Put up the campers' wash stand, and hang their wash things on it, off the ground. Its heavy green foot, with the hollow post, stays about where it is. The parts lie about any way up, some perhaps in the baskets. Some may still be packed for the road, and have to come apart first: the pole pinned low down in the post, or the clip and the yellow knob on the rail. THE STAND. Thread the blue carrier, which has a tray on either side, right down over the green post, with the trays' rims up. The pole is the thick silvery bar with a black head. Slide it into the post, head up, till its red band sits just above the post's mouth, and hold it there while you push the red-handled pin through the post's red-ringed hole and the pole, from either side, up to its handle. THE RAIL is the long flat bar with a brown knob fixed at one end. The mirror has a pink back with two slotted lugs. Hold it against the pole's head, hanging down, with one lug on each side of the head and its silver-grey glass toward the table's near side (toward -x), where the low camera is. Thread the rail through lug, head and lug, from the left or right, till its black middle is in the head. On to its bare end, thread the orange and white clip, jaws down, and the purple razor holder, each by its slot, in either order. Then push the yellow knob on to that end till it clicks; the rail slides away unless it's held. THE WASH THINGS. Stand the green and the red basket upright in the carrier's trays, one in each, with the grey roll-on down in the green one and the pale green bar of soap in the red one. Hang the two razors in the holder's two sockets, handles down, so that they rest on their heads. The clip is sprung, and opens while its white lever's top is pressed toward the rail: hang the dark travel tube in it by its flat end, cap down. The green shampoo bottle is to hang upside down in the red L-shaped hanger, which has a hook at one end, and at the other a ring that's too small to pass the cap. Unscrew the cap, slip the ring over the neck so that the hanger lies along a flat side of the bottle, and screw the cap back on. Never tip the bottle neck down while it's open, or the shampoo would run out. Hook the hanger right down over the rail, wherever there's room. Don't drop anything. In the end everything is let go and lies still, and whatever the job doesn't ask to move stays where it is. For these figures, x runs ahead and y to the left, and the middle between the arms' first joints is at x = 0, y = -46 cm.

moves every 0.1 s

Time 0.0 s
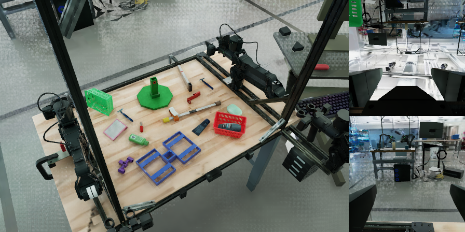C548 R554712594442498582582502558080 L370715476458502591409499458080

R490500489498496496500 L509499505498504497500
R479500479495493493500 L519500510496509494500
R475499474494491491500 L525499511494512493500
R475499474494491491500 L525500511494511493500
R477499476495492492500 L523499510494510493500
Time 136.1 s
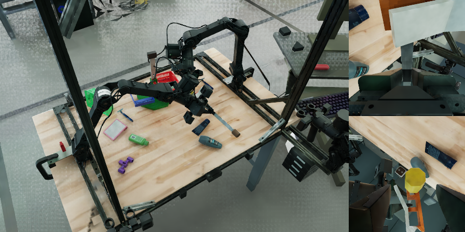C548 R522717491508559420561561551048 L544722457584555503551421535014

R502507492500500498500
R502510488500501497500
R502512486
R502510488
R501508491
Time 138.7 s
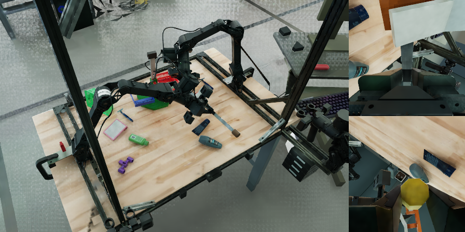C548 R518722491509559420564559550023 L544722457584555503551421535014

hold
R501501508503499504490
R502502515507497508490
R502503524511496512490
R501504527512496515490
R501505529512496515490
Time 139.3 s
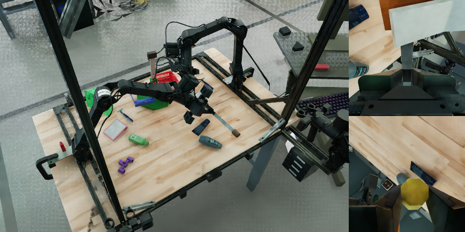C548 R518723501502570429550561562023 L544722457584555503551421535014

R502506529512496515490
R502507529513496515490
R502509528513496515490
R502510528513496515490
R502511529513496515490
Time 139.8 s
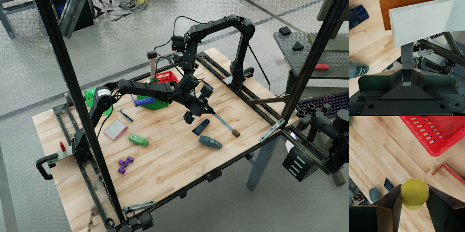C548 R518727516486582445529556578023 L544722457584555503551421535014

R501512530513496515490
R501512529512495515490
R502514529512495515490
R501515528513496515490
R501516528513496514490
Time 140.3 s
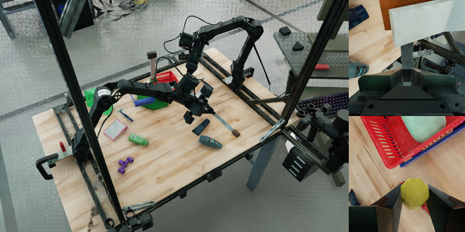C548 R519733529469586460510545589023 L544722457584555503551421535014

R501516529513496515490
R502518529513495515490
R502518529513495515490
R501519529512496515490
R501520529512496515490
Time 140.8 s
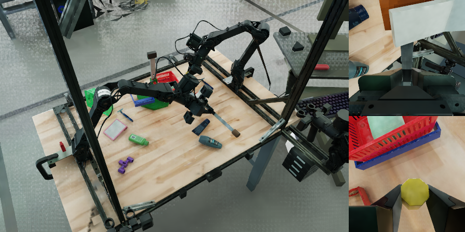C548 R519743546447582476492523597023 L544722457584555503551421535014

R502522529513496515490
R501521527512495514490
R501514517508497509490
R501512512506498506490
R501514511505498506490
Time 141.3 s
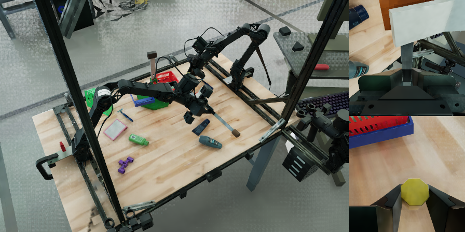C548 R519751556434574485483506598023 L544722457584555503551421535014

R501515512505498506490
R500508507503499504490
R501508503
R501510502501500501490
R501510501
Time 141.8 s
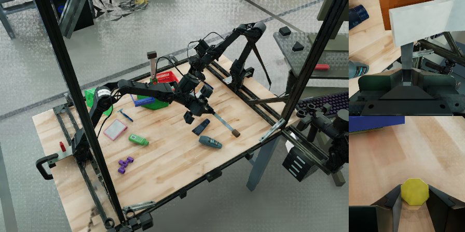C548 R519755559430570487482500598023 L544722457584555503551421535014

R500507501
R501505500
R501505500
R501506500
R501506500
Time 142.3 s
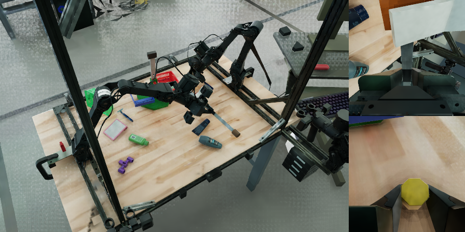C548 R519758559430570487482500598023 L544722457584555503551421535014

R500505500
R501505500
R501503500
hold
hold
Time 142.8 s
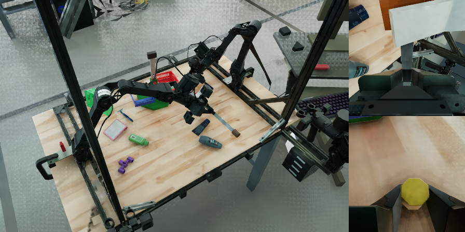C548 R519759559430570487482500598023 L544722457584555503551421535014

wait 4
R500500500500500500514 L500508506499497502490
R499500499500499500511 L500517511498494504490
R507491500499500500509 L494519521500493505490
R514483502 L488517528503494506490
R513485502 L490511522503497505490
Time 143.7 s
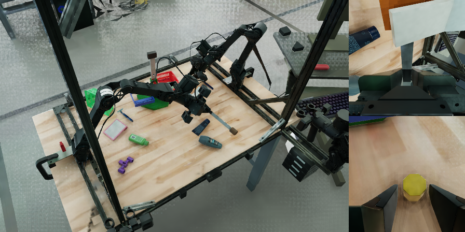C548 R522756559430571486482501598033 L541729466579561510553425538014

R509479496498500497500 L491505519504499504490
R507470492496501495500 L491500519505500504490
R508470490495501494500 L491500519504501503490
R505471488494502494500 L496500511502501502490
R502468485493502493500 L499500502
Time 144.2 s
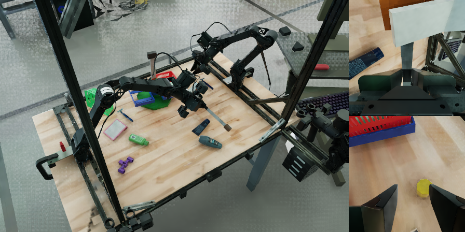C548 R525742555436575482483510598033 L537730474575564513558426534014

R501466483492502492500 L501499499
R501479490495501494500
R501479489495502494505
R502474485493502492505
R502468481492502491500
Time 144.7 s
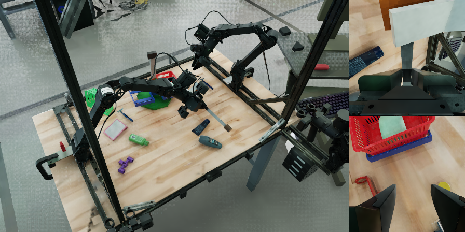C548 R526729547446580474488523597037 L537730473575564513558426534014

R501469480491502490500
R501469478490503489500
R501474481491503490500
R502476480490502490505
R502475477489502488505
